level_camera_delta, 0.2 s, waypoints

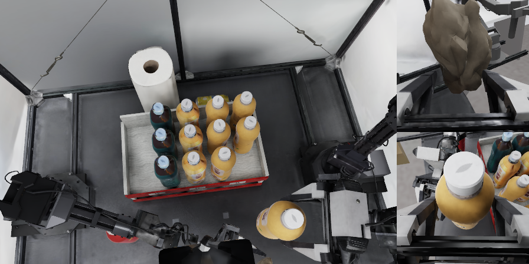R 148 566 36, -75 66 7, 8 -1 100, 67. L 125 778 -56, 96 8 -28, -29 13 -95, 58. Camera 1062, -2 94 34, 100 2 0

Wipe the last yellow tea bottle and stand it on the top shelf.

R500500500500500500459 L501509486500503500459
